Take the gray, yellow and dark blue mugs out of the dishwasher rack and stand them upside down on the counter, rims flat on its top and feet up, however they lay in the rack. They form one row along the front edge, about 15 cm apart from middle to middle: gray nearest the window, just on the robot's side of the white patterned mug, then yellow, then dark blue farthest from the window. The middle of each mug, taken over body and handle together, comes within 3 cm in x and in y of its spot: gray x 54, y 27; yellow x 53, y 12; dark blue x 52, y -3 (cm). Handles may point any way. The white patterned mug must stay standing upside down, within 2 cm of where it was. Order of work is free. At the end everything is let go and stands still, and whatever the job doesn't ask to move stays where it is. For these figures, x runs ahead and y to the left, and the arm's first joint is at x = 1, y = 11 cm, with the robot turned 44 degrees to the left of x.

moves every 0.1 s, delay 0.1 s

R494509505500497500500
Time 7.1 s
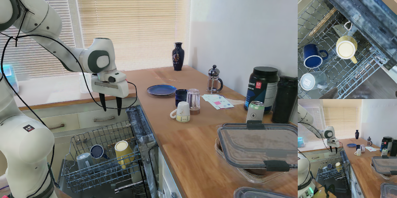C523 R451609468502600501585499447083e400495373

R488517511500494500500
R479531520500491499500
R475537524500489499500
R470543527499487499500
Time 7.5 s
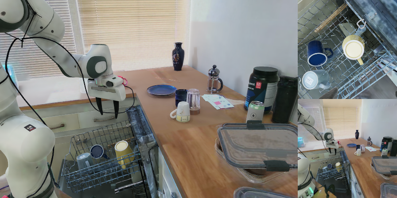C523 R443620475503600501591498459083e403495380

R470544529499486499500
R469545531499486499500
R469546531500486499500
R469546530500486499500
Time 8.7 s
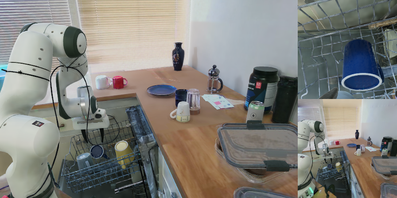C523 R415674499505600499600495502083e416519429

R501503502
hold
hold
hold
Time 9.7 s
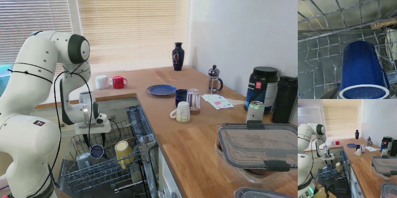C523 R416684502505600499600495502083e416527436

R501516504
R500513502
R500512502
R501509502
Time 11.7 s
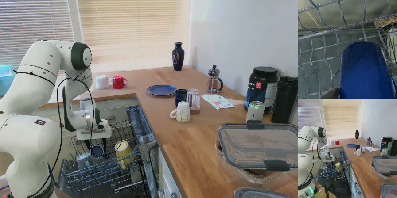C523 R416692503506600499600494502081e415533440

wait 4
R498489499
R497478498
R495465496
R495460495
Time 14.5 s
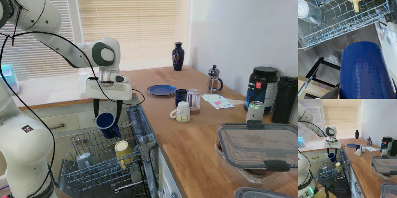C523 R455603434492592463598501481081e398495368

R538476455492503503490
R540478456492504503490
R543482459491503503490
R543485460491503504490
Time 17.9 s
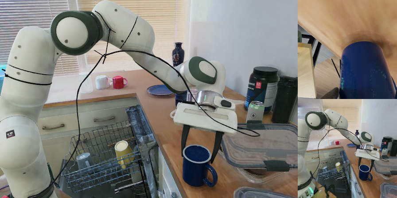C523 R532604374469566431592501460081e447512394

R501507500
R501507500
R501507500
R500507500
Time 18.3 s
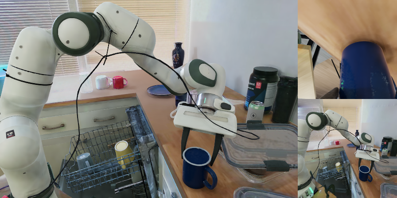C523 R532606374469566431592501460081e447512395

R500509500
R500500500
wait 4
R500500500500500500514
hold
hold
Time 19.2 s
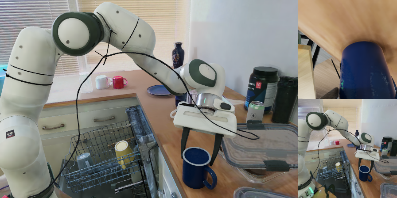C523 R532606374469566431592501460082e447512395

hold
hold
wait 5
R505496509
R509492518
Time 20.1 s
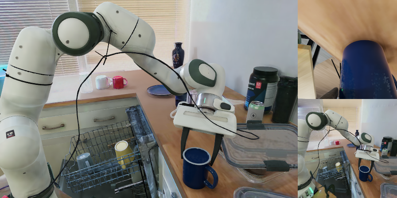C523 R533606374469566431592501460082e448513396

R510486524
R509484522
R507470515
R505457510
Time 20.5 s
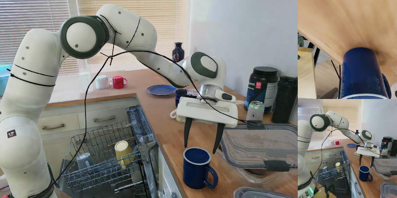C523 R537598383469566431592501460082e449514398

R494453515502502499500
R485459521503504498500
R469485533507507495500
R460506540509509493500
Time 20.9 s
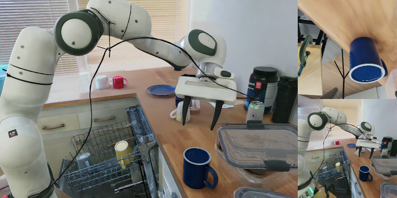C523 R531583393468571437589499454082e443510397

R453519542510510492500
R454518542509510491500
R455517542510510491500
R454517542510510492500
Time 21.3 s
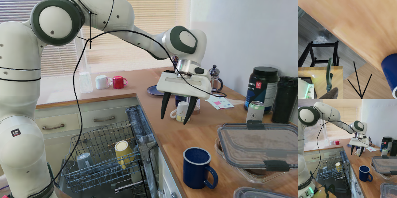C523 R513590411469582452581496441082e431503392

R454518542510510492500
R455517542510510492500
R455517542510510491500
R455517542510510491500
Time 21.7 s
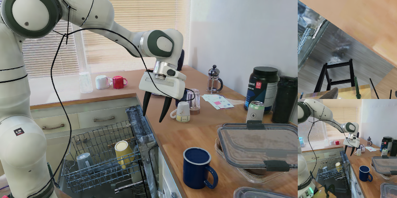C523 R494597429474591469571497429082e419498385

R455518542510510491500
R455518542510511492500
R455518542510511492500
R456519541510510491500
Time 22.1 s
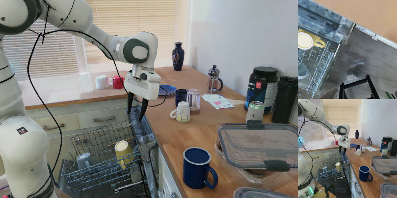C523 R475604447481597487558500419082e409495378

R458525541510510491500
R461531539510510491500
R467539536510510492500
R470544534510510492500
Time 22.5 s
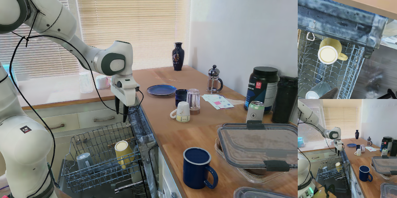C523 R459616464493600503546506411082e405495378

R475550531509510492500
R478553530509509492500
R483555527508508493500
R488556525507507494500
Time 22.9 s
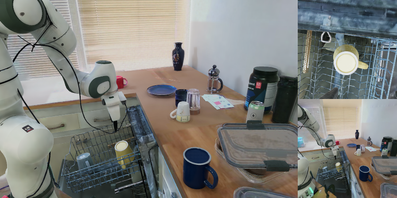C523 R449638477505599516534513407082e410498390

R494551520504504495500
R499545516502502497500
R504530510
R503522508
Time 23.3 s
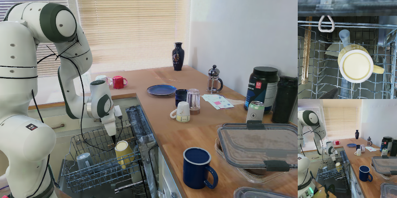C523 R448657483510598519531515406082e420505408

R500509503
R500502501
R500498500
hold
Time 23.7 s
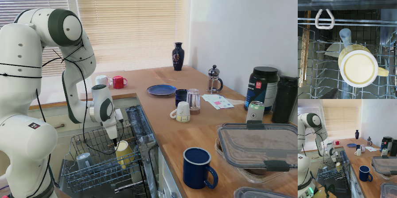C523 R448659484510598520531516406082e421507412

hold
hold
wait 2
R503509503
R507519507
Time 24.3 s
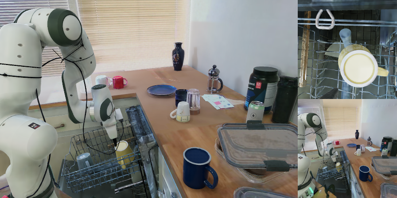C523 R448660484510598519531515406082e422509414

R509526510
R508525511
R505519508
R504516506
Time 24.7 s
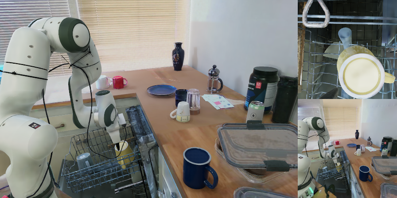C523 R451669487510598519531515406082e425515421

R503513504
R502511504
R502509503
R501509503
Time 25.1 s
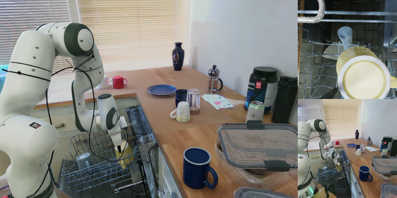C523 R452674488510598519531515406082e426518425

R501507503
R501505502
R501502502
R500502501
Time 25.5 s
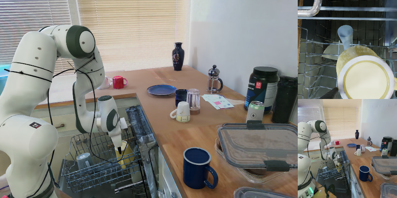C523 R452675488510598519531515406082e426520426

hold
hold
hold
hold
hold
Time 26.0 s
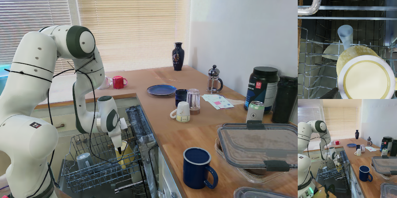C523 R452676488510598519531516406082e426520427

hold
hold
R500500500499500500460
R500500500499500500460
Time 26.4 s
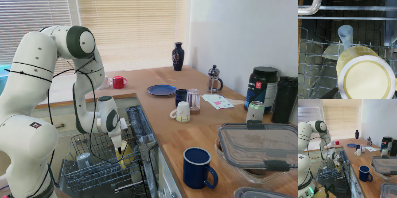C523 R452676489510598519531516406077e426520427

R501500500499501500460
R501500499500501500460
R501500499500500500460
hold
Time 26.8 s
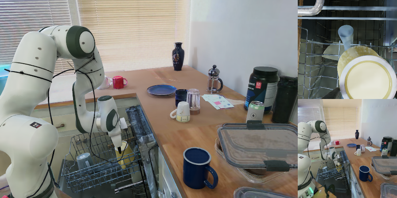C523 R452676489510598519531515406078e425519426

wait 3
R499489498
R498478497
R495465497
R492461498
R491458496
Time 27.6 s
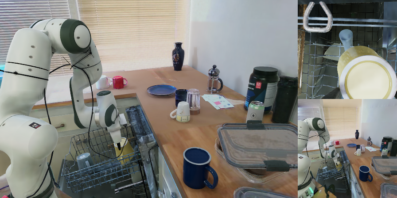C523 R451665487510598519531515406078e423512417

R491453496
R485444491
R478441487
R475441482
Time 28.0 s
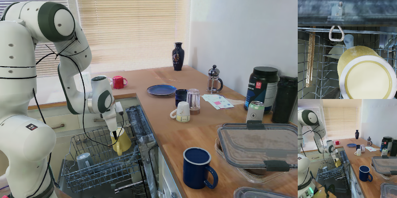C523 R446644484510598519531515406078e414501398

R477441482
R488442477499502501490
R495443473499503502490
R510449466498504503490
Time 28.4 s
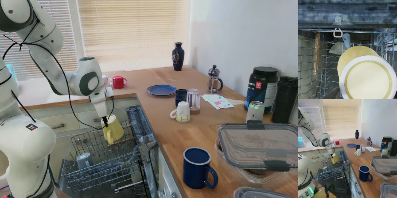C523 R441620474510598517528514405078e400495373

R519455463498505504490
R529462461498506504490
R533464462498507504490
R534466462497506504490
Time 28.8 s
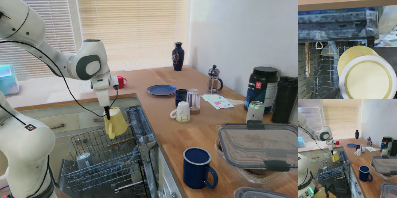C523 R452604458505599514518512402078e391497355

R535465462497506503490
R538468463498506503490
R540472463497506503490
R544478466497506504490
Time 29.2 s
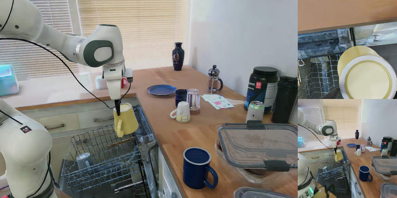C523 R469592441501600509508509401077e389498352

R548480468497505503490
R551485470498505503490
R552488471498505503490
R553492474498505503490
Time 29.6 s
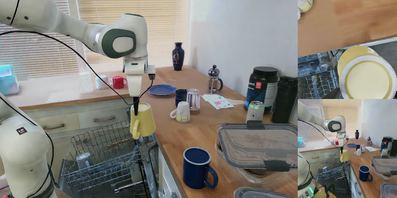C523 R490586427497600506499506400077e395497358

R555495475497505503490
R556496476498504503490
R556496477498504503490
R548503481499504502490
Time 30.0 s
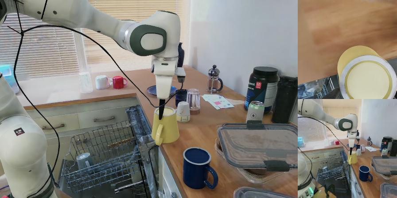C523 R514586415494600502491502400077e409495368

R540512485499503502490
R523521494
R514523498
R504518503
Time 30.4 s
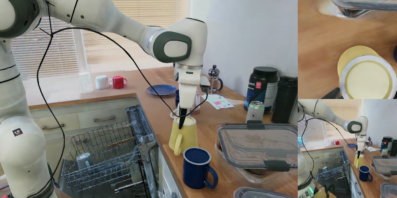C523 R525595410491600501488500401077e419497376

R501512502
R500504503
R500500503
R501497504
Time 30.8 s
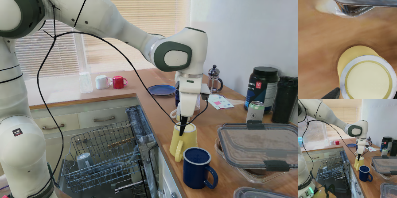C523 R525598410492600501488500401077e421497377

R500497504
R500497503
R500498503
R500498503
R500498502
hold
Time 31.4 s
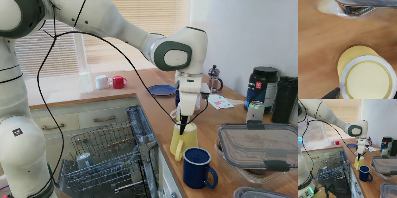C523 R526598411492600502489501401077e421497378

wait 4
R500503500
R500506500
R500506500
R501507500
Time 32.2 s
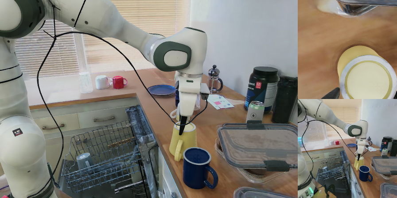C523 R525599411492600502488501401077e421497378

R501507500
R502507500
R502507500
R500500500
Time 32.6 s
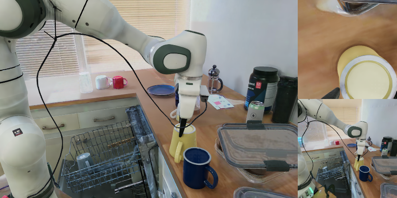C523 R525600411492600502488501401077e421497378

hold
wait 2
R500500500500500500514
R500500500500500500506
R500500500500500500505
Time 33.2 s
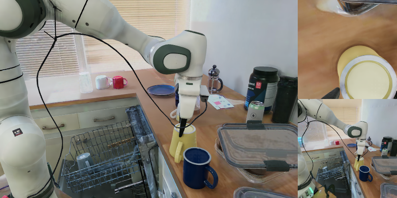C523 R525600411492600502488501401082e421497378

hold
R500502500
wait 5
R500489500
R500477500
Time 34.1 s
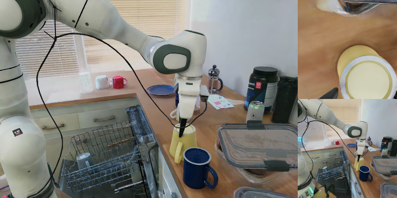C523 R526600411492600502488501401082e420497377

R494465502500499500500
R489463504499498500500
R472478512498494500500
R460491519497490499500
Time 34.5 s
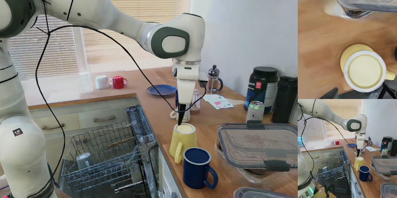C523 R521586413492600500493500400082e414496373

R448507525497488498500
R446513525498488498500
R445518525498488498500
R447517525497487497500
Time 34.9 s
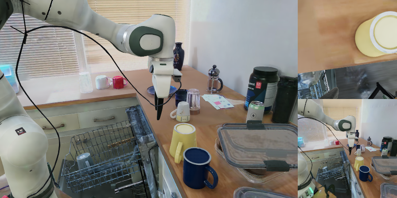C523 R499591424495600495512496401082e404495366

R446516526497487497500
R446516526497488498500
R447516525497488498500
R447516526497487498500
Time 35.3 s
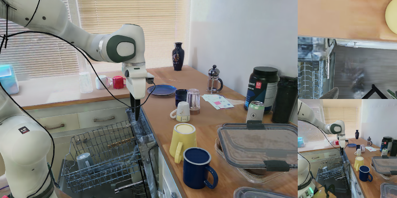C523 R476598436499599489531490405082e397496361

R447516526498487498500
R447517526498488498500
R447520526498489498500
R448521527497489498500
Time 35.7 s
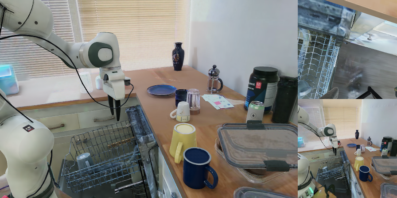C523 R454605447505599486548485414082e395496360

R451525527498489499500
R452528528498490499500
R454531527498491499500
R454533528498491499500
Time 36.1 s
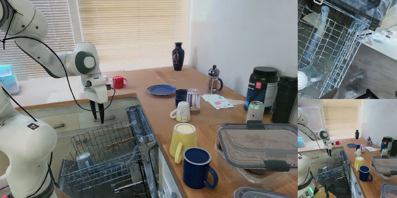C523 R433616458510598483561481424082e397495369

R458535528498492499500
R460537528498493499500
R462539527498493499500
R462540527499494499500
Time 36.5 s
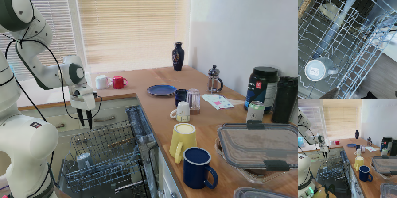C523 R415632469513597482570478432082e401496386

R463541527499494499500
R463540528498494499500
R469544524498495499500
R475547519499495499500
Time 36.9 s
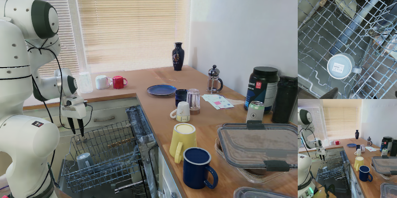C523 R399649479516597481576476439082e405503408

R488545509500497499500
R497540503
R503529500
R503522499
